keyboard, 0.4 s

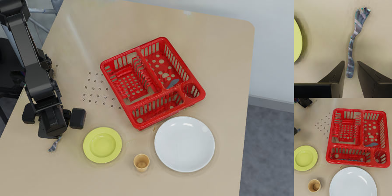R -284 1071 522, -1 100 3, -99 -1 11, 16. Camera 1133, 0 86 50, 100 0 0

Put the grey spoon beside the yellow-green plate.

> d55 r17 s19 q21
